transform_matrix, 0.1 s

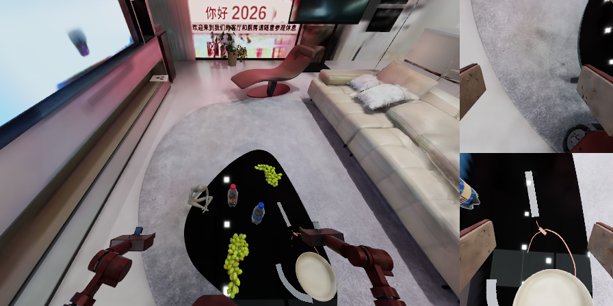R 513 -396 214, 53 2 -85, 4 -100 0, 74. L 494 408 195, 48 1 -88, 1 -100 -1, 74. Base. Head 0 47. Camera 272 -1 1035, 68 -1 -74, -1 -100 0
right matrix: 0.849 0.036 0.528 0.513 0.031 -0.999 0.018 -0.396 0.528 0.001 -0.849 0.214; gripper: 0.074
left matrix: 0.877 0.005 0.481 0.494 0.002 -1.000 0.008 0.408 0.481 -0.007 -0.876 0.195; gripper: 0.074
base: 0.000 0.000 0.000
head: 0.000 0.827

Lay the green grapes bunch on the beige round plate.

right matrix: 0.850 0.036 0.526 0.513 0.031 -0.999 0.019 -0.395 0.527 0.000 -0.850 0.214
left matrix: 0.876 0.005 0.482 0.494 0.001 -1.000 0.008 0.408 0.482 -0.006 -0.876 0.195
base: 0.009 0.003 0.000
